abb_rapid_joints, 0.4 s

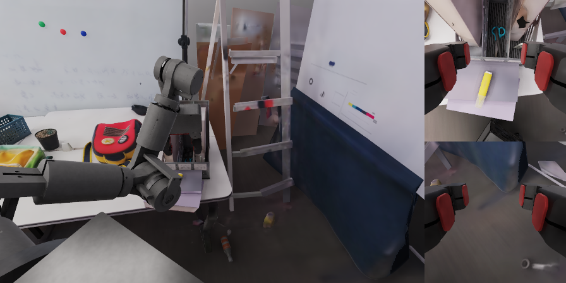R joints 108 -98 87 44 -35 -16 -148, 713 -415 -215, 76 -1 -65, -1 -100 0, 106. L joints -143 -102 98 -92 24 125 -31, 670 505 183, 37 23 -90, 53 -85 0, 106. Torso joints 504. Base. Head 31 35. Camera 123 27 731, 70 42 -57, 51 -86 0
T_ROB_R: MoveAbsJ [108.1,-98.0,87.0,44.5,-34.7,-15.6,-148.0], vmax, fine, tool0;
T_ROB_R: g_MoveTo 106.0;
T_ROB_L: MoveAbsJ [-142.6,-101.8,97.7,-92.3,23.9,125.1,-31.3], vmax, fine, tool0;
T_ROB_L: g_MoveTo 106.0;
Set_torso [503.8];
Set_base [0.0,0.0,0.0];
Set_head [31.1,35.4];

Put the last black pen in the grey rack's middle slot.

T_ROB_L: MoveAbsJ [-143.0,-101.6,98.5,-92.7,23.3,126.0,-31.9], vmax, fine, tool0;
Set_head [30.9,35.4];
